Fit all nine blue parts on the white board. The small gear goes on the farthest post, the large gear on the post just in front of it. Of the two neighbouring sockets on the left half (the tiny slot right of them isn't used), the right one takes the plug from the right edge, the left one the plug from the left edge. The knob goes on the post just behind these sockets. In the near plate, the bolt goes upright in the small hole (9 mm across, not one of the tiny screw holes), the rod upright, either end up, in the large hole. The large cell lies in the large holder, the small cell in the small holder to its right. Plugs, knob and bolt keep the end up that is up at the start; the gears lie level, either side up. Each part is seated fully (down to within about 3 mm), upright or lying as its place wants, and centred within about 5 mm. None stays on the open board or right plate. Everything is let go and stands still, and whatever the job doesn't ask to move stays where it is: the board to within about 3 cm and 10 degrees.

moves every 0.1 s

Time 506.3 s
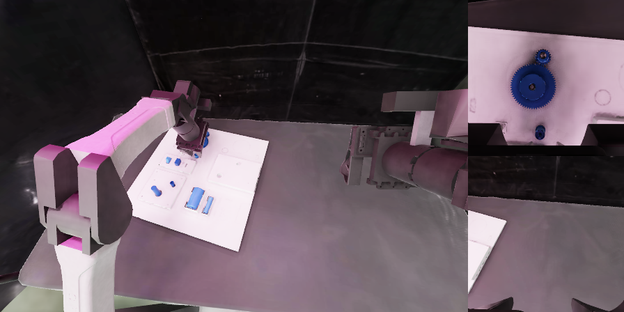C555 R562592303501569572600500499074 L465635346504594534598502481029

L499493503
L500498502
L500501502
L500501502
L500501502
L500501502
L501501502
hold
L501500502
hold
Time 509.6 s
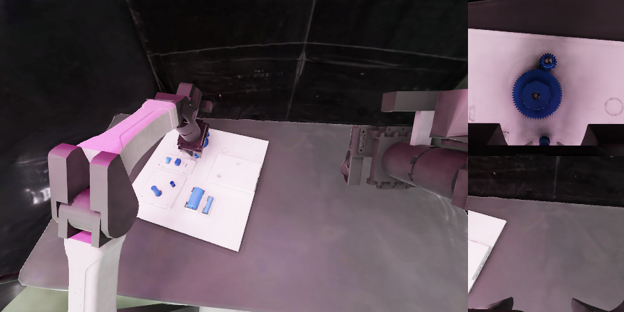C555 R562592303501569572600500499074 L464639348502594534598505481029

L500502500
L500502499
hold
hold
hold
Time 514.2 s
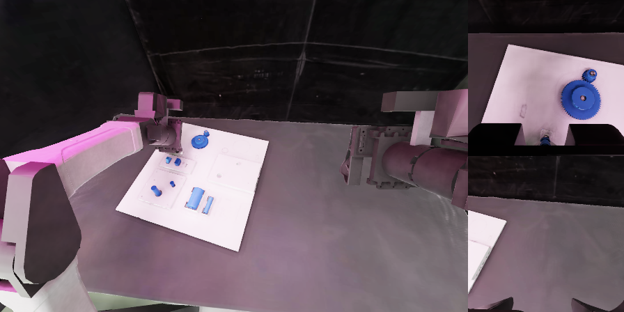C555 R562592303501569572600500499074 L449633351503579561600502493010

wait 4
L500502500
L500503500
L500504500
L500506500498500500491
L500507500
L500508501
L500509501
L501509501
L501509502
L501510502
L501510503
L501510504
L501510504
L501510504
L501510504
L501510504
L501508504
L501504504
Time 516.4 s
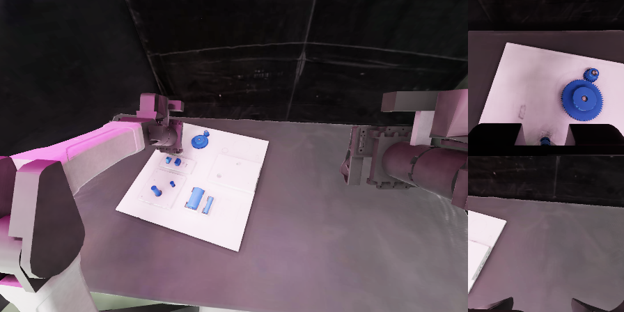C555 R562592303501569572600500499074 L450635351503580560600501493010

L500504502
L500502500
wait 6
L500502500499500500514
L500502500499500500512
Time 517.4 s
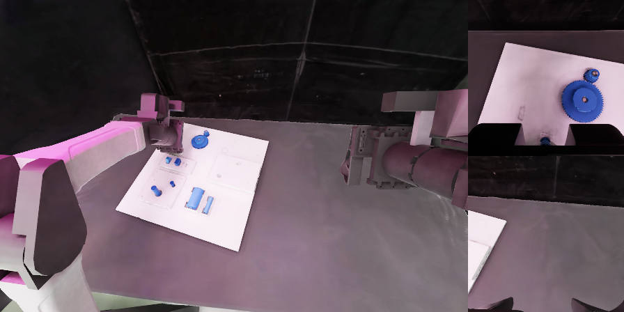C555 R562592303501569572600500499074 L450636352503580560600501493018

L500502500500500500511
hold
L500493500
L500493500
L500494500
L500492500
L500490500
L500481500504500499500
L500472500506500499500
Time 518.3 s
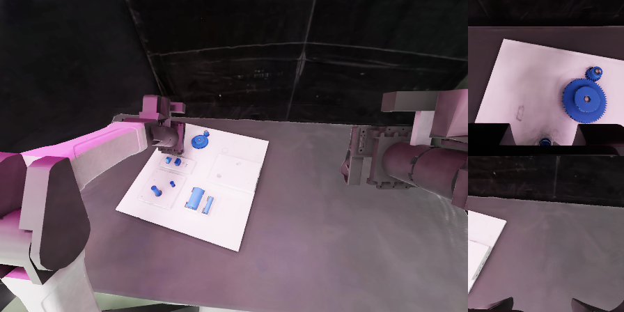C555 R562592303501569572600500499074 L450637352503581559600501493020

L500457497507500499500
L500447495507500499500
L502444484503501500540
L503445473498501500540
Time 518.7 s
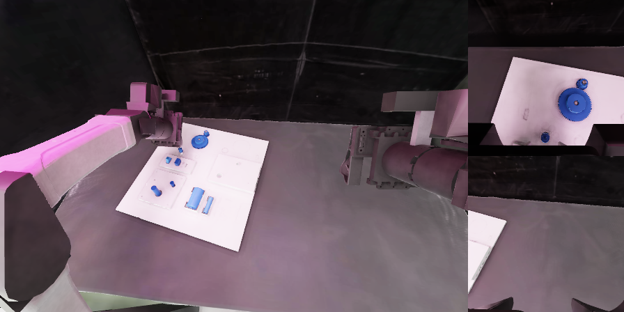C555 R562592303501569572600500499074 L450623350504576564600501493044

L506452457492502501540
L507458444488503502518
L511473430482505503506
L513485422479506503500
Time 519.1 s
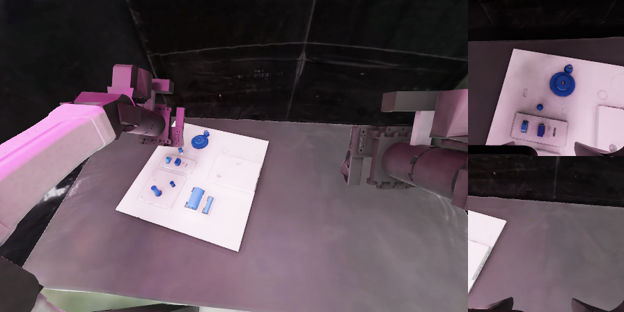C555 R562592303501569572600500499074 L452610337505581558599501489074

L511495424479506503500
L508502426481505504500
L505507437485504503500
L504507449489504502500
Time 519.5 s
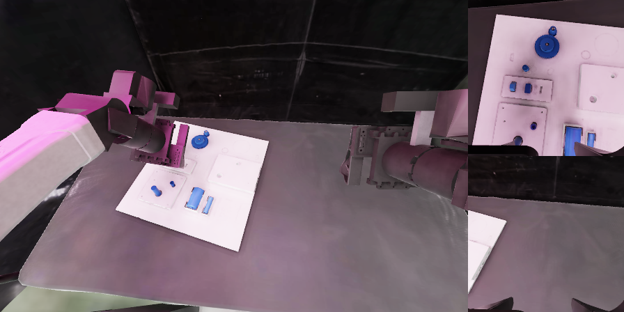C555 R562592303501569572600500499074 L455609318506589546599502483074

L502504468493502501500
L500502481496501501500
L500500489
L501501490
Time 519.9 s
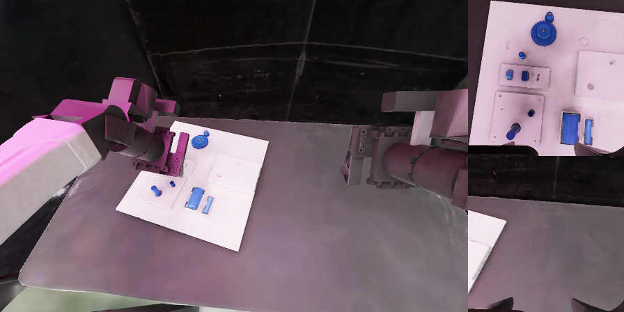C555 R562592303501569572600500499074 L455609314506590543598502482074

L501500491
L501500491
L500500493
L500500495
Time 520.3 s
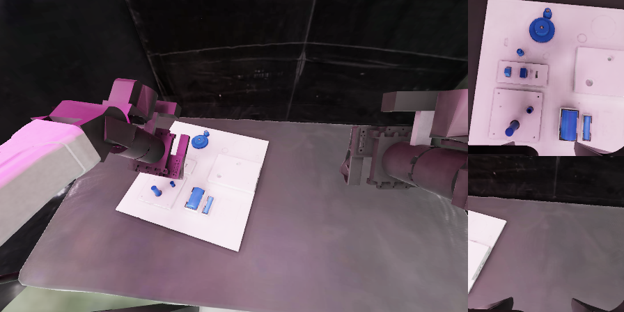C555 R562592303501569572600500499074 L456609312506591542598502481074

L500501498
L500501499
hold
hold
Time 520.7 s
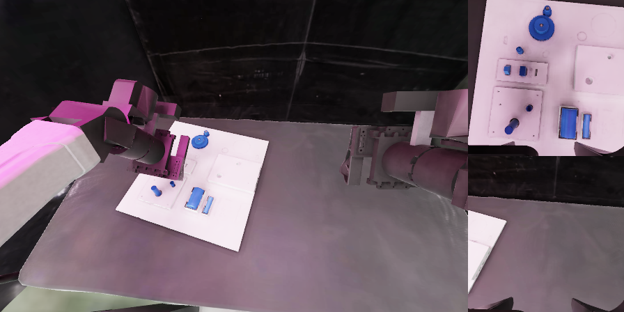C555 R562592303501569572600500499074 L456609312506591541598502481074

hold
hold
hold
hold
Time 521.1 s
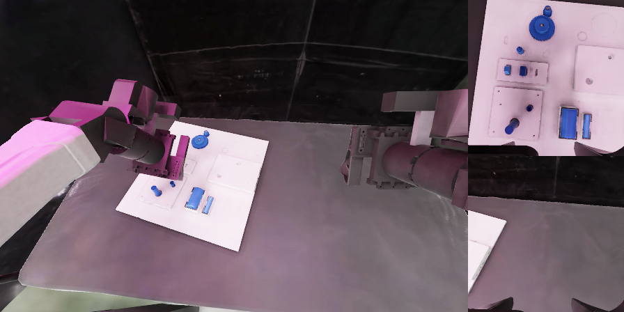C555 R562592303501569572600500499074 L456609312506591541598502482074

hold
hold
hold
hold
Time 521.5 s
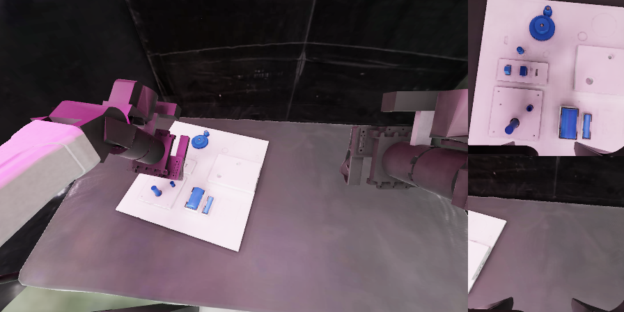C555 R562592303501569572600500499074 L456609312506591541598502482074

hold
hold
hold
hold
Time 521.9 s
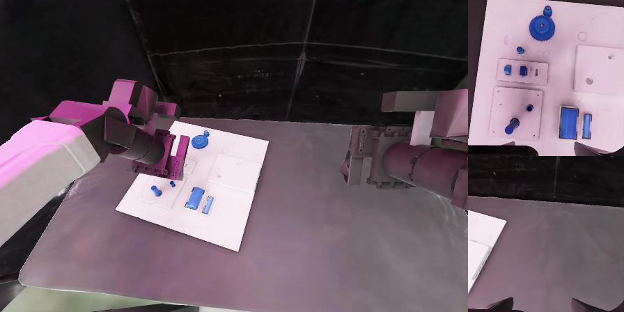C555 R562592303501569572600500499074 L456609312506591541598502482074

done
